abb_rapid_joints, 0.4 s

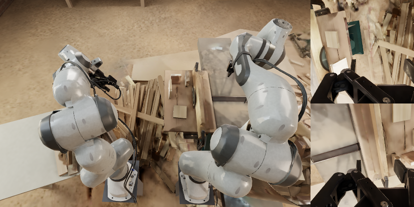R joints 0 -20 -23 -120 0 106 -6, 443 -410 422, 12 9 -99, 25 96 12, 57. L joints 44 -8 -21 -127 -30 99 44, 440 281 299, -8 -52 -85, 14 84 -53, 80. Camera -153 -11 1127, 51 3 -86, 3 -100 -2
T_ROB_R: MoveAbsJ [0.1,-20.2,-22.7,-120.0,-0.3,105.8,-5.5], vmax, fine, tool0;
T_ROB_R: g_MoveTo 57.5;
T_ROB_L: MoveAbsJ [43.9,-7.8,-20.8,-126.7,-29.6,99.4,44.3], vmax, fine, tool0;
T_ROB_L: g_MoveTo 79.7;

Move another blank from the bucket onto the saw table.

T_ROB_R: MoveAbsJ [-8.9,-27.0,-24.9,-123.3,-6.5,101.7,5.3], vmax, fine, tool0;
T_ROB_R: g_MoveTo 65.6;
T_ROB_L: g_MoveTo 80.1;
